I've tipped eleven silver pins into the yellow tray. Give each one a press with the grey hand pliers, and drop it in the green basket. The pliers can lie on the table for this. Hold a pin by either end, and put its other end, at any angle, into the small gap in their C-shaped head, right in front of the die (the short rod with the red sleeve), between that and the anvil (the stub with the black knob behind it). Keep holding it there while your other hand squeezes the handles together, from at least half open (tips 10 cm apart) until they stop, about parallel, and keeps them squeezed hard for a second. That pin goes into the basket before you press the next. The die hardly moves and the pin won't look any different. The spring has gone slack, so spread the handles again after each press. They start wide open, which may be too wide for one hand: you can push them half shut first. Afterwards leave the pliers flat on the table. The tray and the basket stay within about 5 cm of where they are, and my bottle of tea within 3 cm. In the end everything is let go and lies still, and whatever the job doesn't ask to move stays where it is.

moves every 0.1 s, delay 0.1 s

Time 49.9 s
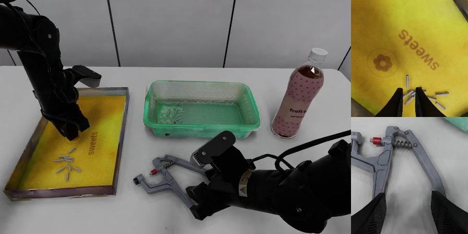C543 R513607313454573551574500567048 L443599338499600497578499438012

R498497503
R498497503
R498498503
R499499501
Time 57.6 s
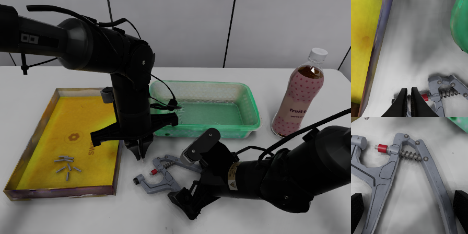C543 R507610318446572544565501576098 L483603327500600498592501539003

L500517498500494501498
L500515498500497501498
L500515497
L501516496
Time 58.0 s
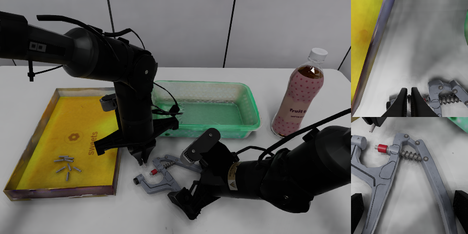C543 R507610318446572544565501576098 L483605326500600498590501544003

L501516495
L500514497
L499511498
L498509499
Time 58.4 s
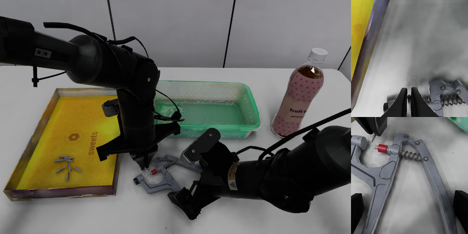C543 R507610318446572544565501576098 L484607325500600498590501544003

L498508500
L498508500
L498508500
L498507500
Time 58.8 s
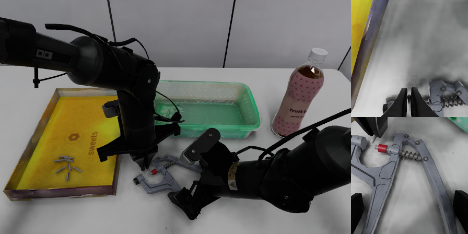C543 R507610318446572544565501576098 L484608325500600498590501544003

L498504500
L499502500
hold
hold
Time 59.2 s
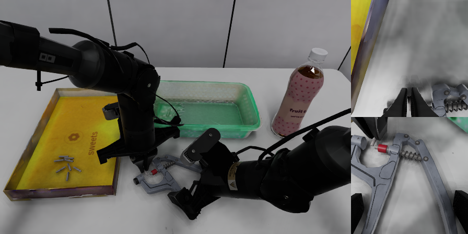C543 R507610318446572544565501576098 L484610324499600498590502544003

hold
R499500499500502500500
R499500498500503500500
R498500497500505500488
R497500495500506499488
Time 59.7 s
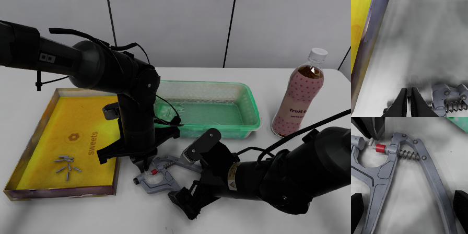C543 R507611318448572546567501574093 L484610324499600498590502544003

R496500494501507500485
R496500494501507500491
R496499494501507500486
R496498495501507500490
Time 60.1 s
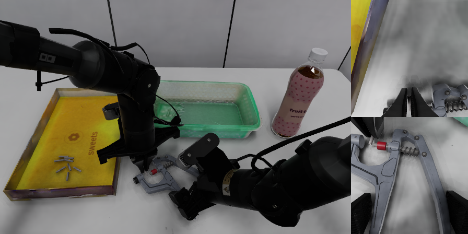C543 R507611316453573550573501568074 L484610324499600498590502544003

R495497496501507501487
R495497497501507501491
R496497498502505501488
R497497501502503501492
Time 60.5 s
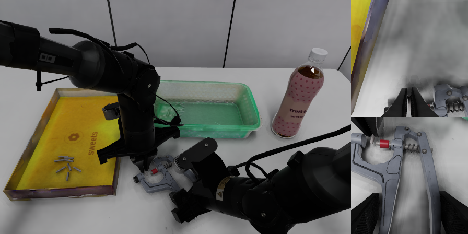C543 R506611314457573553578501562059 L484610324499600498590502544003

R497496502
R498497503
R497497503
R497496503
